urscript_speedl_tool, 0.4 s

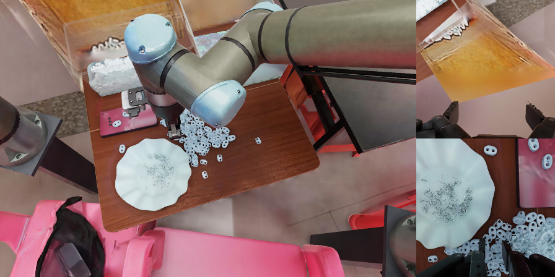R -79 622 281, 0 100 0, -19 0 98, 24. L -446 238 635, 11 89 45, -97 -1 25, 88. Camera 700, 0 93 37, 100 -1 0

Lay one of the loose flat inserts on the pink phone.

speedl(in_tool([-0.193, -0.151, 0.039, 0.00, -0.01, 0.03]), a=5) # right
rq_move(185) # right
speedl(in_tool([0.000, 0.000, 0.000, 0.00, 0.00, 0.00]), a=5) # left
rq_move(0) # left
